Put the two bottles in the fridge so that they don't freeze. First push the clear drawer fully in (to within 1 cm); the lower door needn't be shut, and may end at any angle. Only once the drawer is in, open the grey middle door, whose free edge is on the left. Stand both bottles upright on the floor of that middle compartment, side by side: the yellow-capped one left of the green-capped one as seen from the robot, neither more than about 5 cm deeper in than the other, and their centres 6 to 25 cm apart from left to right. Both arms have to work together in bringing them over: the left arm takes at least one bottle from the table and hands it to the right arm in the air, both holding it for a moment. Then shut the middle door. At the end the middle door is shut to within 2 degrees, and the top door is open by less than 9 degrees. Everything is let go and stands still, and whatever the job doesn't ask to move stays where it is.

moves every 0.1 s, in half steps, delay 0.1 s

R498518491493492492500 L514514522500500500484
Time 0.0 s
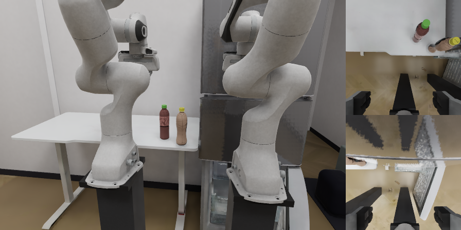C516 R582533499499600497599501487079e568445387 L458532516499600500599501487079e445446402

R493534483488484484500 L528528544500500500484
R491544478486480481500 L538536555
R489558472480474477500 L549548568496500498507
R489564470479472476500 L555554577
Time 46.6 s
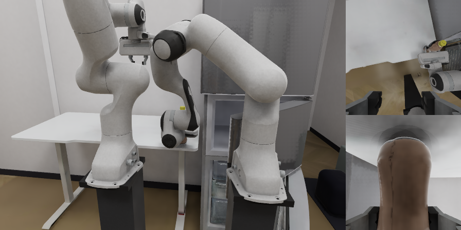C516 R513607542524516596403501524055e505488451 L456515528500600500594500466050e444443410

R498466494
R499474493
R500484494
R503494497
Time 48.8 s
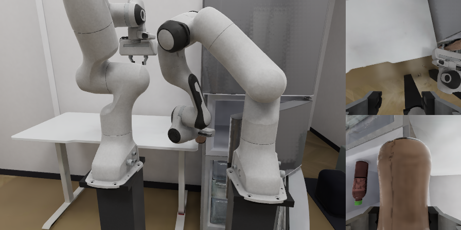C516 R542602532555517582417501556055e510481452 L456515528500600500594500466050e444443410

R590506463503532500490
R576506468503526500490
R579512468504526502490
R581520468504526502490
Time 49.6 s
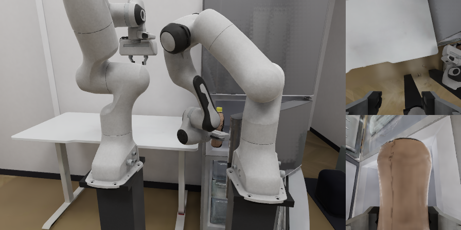C516 R564605525572518568431503572055e513482458 L456515528500600500594500466050e444443410

R595534475507522502490
R581530480506518500490
R584528487506516500490
R587526496506514500490
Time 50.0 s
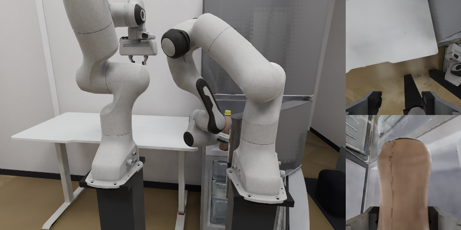C516 R577609522577518561438503578055e514487463 L456515528500600500594500466050e444443410

R596528503507512502490
R578524506506508500490
R575522527506500500490
R571518547506492500490
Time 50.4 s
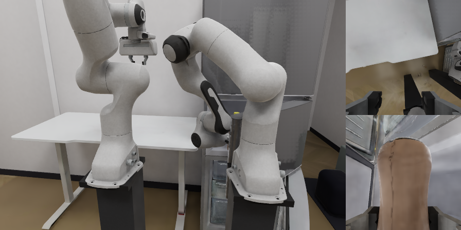C516 R587611522580518557441502581055e515490467 L456515528500600500594500466050e444443410

R571516560507486502490
R568512571507476502490
R562508576504466502490
R546506577504456502490
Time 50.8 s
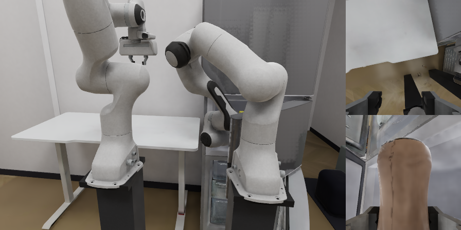C516 R596611530574517565434502575055e517494472 L456515528500600500594500466050e444443410

R535504573504452502490
R519506574505450503490
R509506577507448502490
R499514584510452502490
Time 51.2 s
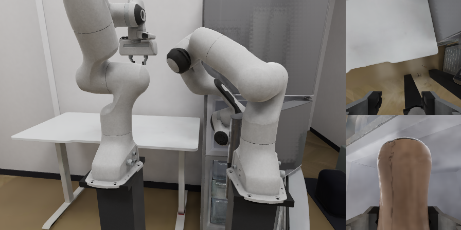C516 R600610542553519582416502554055e518499475 L456515528500600500594500466050e444443410

R496522581511460504490
R497526575512468505490
R501524552511480504490
R505532539508486503490
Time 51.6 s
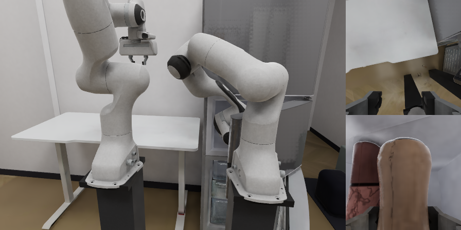C516 R598611551539517591408500540055e518504476 L456515528500600500594500466050e444443410

R507536526505492503490
R506540522505492503490
R506540519505494503490
R508534515505496503490
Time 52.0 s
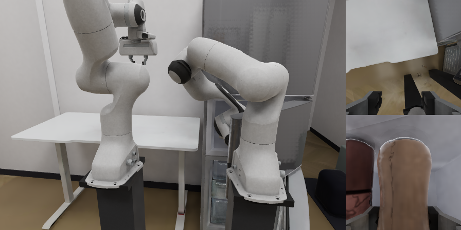C516 R597614555535516592407501536055e519508478 L456515528500600500594500466050e444443410

R509532511
R509530508503498503490
R510532505
R508534503
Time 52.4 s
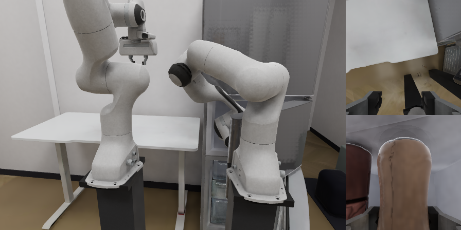C516 R597616556534516592406501535055e519511479 L456515528500600500594500466050e444443410

R508532503501500504490
R508526503
R508520503
R508518503
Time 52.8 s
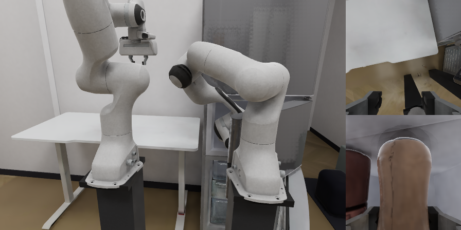C516 R597619556534517593406501534055e520513479 L456515528500600500594500466050e444443410

R510516502
R510514502
R508510501
R503504500
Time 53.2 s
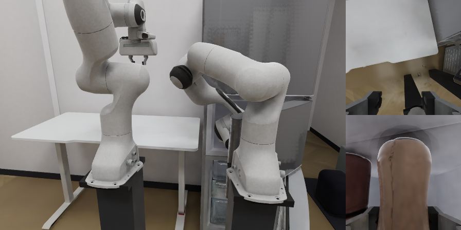C516 R599621556534517592406500535055e520514480 L456515528500600500594500466050e444443410

hold
hold
hold
hold
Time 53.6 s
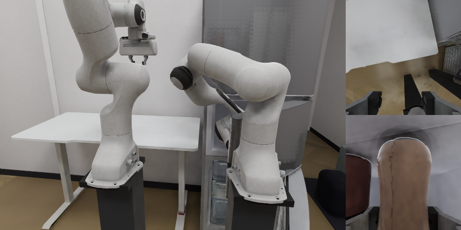C516 R599621557534517593406499535055e521515481 L456515528500600500594500466050e444443410

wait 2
R499500498500500500514
R499500498500500500514
R499500498500500500514
R500502497500502500505
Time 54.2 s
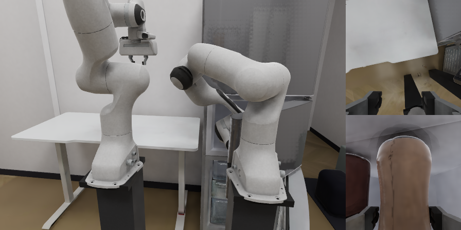C516 R599620557534516593406499534066e521515480 L456515528500600500594500466050e444443410

R499504496
R499504496
R499504496
R491498471496502498500
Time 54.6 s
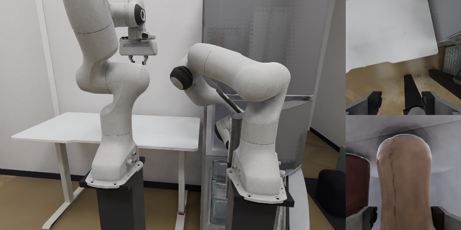C516 R598620557534516593406499535068e520515480 L456515528500600500594500466050e444443410

R482492446
R476486409490514501500
R471480382486524502500
R467476369477536510500
